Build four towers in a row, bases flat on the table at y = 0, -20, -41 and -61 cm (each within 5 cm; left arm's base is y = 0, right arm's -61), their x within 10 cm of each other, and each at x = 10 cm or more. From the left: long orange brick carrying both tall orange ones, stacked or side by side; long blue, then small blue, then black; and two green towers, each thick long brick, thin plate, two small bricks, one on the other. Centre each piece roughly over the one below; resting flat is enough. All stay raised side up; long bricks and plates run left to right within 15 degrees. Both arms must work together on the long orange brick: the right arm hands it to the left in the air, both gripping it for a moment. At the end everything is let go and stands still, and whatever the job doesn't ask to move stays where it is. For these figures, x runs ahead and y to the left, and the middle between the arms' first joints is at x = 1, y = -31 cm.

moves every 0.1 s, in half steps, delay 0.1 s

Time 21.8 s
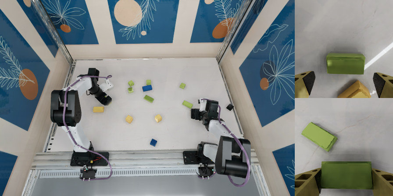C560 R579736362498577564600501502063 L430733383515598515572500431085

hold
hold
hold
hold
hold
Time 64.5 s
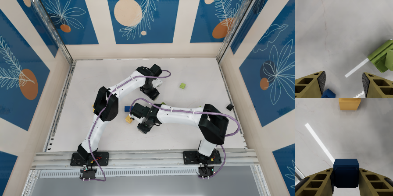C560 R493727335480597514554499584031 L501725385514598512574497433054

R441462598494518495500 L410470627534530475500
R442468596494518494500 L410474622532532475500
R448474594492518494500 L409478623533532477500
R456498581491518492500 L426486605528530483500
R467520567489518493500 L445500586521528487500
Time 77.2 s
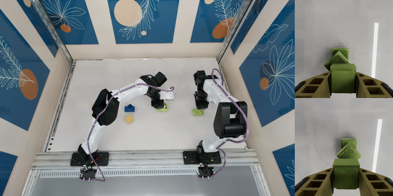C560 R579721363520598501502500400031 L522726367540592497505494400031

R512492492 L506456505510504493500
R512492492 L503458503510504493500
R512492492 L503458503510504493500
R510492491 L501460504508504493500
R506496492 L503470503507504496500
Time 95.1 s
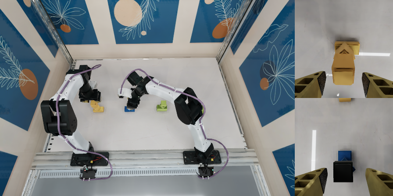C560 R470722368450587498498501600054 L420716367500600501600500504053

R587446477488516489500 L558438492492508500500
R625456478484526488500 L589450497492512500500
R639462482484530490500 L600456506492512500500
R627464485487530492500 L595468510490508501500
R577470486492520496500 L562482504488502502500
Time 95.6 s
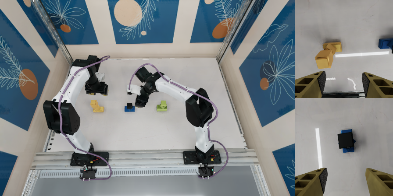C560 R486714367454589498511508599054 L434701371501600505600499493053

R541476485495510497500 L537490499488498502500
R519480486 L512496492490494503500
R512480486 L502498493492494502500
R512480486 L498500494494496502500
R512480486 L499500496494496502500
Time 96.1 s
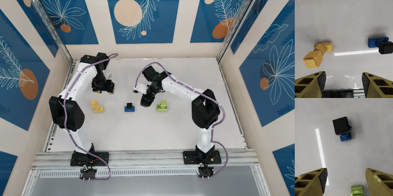C560 R493713367455589499518510598054 L441699372501600502600499491053

R512478486 L499500498494496502500
R510480486 L499500498494496502500
R508484491 L499500498
R505492494
R503502497
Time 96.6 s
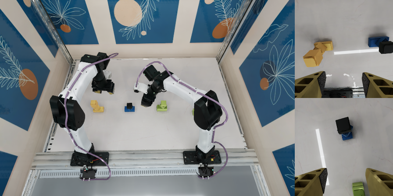C560 R494710366455589500518509598054 L441699371501600500600499493053

R502504499
hold
hold
hold
hold
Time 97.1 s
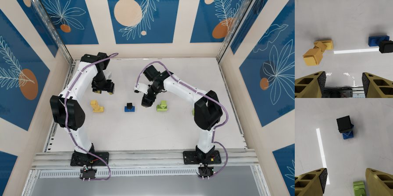C560 R494711365455589499518510598054 L441699371501600500600499493053

hold
hold
hold
hold
hold
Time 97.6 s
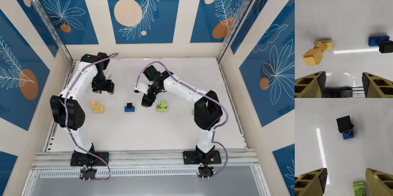C560 R494711365455589499518510598054 L441699371501600500600499493053

hold
hold
hold
hold
hold
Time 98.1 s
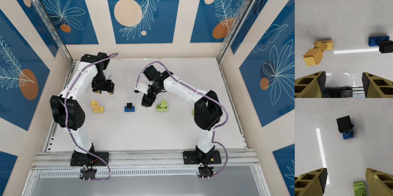C560 R494711365455589499518510598054 L441699371501600500600499493053

done
